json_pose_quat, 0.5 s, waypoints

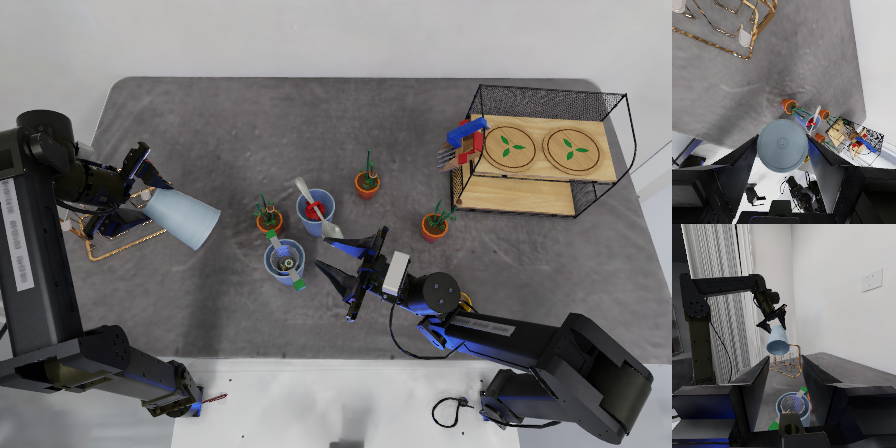R 225 27 255, 35 90 25, 94 -34 -9, 39. L 308 317 279, 27 -37 -89, 66 -60 45, 62. Camera -7 2 887, 41 1 -91, 1 -100 -1
{"right": {"position": [0.225, 0.027, 0.255], "rotation": [0.475, -0.522, -0.323, -0.631], "gripper": 0.039}, "left": {"position": [0.308, 0.317, 0.279], "rotation": [0.230, 0.894, 0.380, 0.052], "gripper": 0.062}}

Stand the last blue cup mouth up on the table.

{"right": {"gripper": 0.040}, "left": {"position": [0.305, 0.215, 0.279], "rotation": [0.337, 0.817, 0.460, -0.085], "gripper": 0.020}}
